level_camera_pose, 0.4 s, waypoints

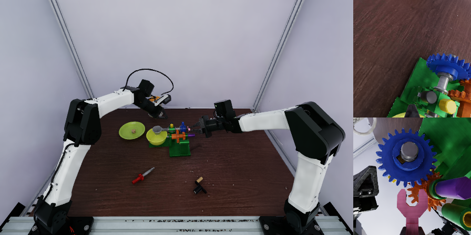R 74 520 548, -86 45 24, 19 73 -66, 11. L -55 527 648, 68 71 16, 49 -29 -82, 0. Camera 665, 0 63 77, 100 -1 0
R518630387414545524519573434011 L486632412568571516549471418000

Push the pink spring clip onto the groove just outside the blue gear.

R519633392411535528506571429000 L487632412569571516549471418000
